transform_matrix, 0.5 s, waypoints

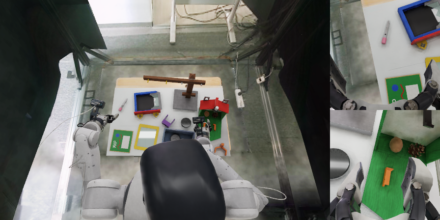R 428 -210 93, 86 -13 -49, -1 -97 25, 60. L 455 358 211, 79 -18 -59, -23 -97 -1, 126. Camera 29 17 1239, 39 1 -92, 0 -100 -1
right matrix: 0.502 -0.005 0.865 0.428 0.210 -0.969 -0.128 -0.210 0.839 0.246 -0.486 0.093; gripper: 0.060
left matrix: 0.573 -0.231 0.787 0.455 -0.144 -0.973 -0.181 0.358 0.807 -0.010 -0.591 0.211; gripper: 0.126

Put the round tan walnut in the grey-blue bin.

right matrix: 0.439 -0.123 0.890 0.448 0.190 -0.956 -0.225 -0.248 0.878 0.268 -0.397 0.053; gripper: 0.052
